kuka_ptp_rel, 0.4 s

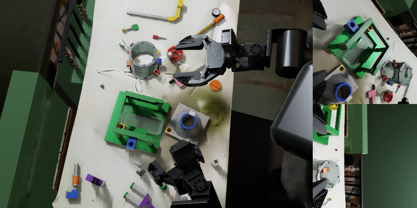R joints 45 -10 -6 -148 -11 24 5, 367 -219 185, 94 17 -30, 17 -99 -2, 82. L joints -5 32 -18 -148 74 88 37, 311 49 142, 47 -44 -76, -72 -69 -4, 75. Camera 304 198 1105, 8 -29 -96, -97 -26 0

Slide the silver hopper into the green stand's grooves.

L: PTP_REL {A1 -12.86, A2 -0.71, A3 -15.09, A4 8.29, A5 7.22, A6 0.19, A7 4.54}
L: GRIP(74.7)
